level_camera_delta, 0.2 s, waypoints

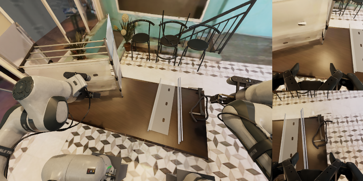R 421 563 271, 9 93 35, 94 4 -33, 89. L -298 526 339, 9 87 48, 98 -1 -18, 89. Camera 912, -6 83 56, 100 7 0

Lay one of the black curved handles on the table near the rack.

R523544569489517504500
